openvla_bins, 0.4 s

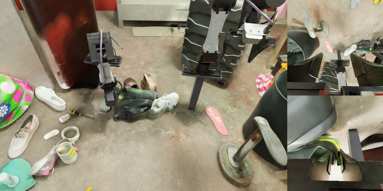R -171 -8 1230, 5 38 92, -96 -22 15, 22. L 312 -129 660, -10 94 33, -98 -15 12, 87. Camera 1019, 0 -67 -74

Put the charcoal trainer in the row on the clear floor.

141 92 85 126 127 127 0 128 128 128 128 128 128 255
